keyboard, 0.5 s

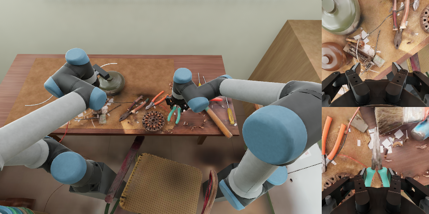R 93 886 506, -1 100 1, 94 1 -33, 45. L -316 788 512, 0 100 0, 76 0 -65, 70. Camera 960, 0 86 50, 100 0 0

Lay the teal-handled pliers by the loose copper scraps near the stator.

R> d1 f23 w1 x40
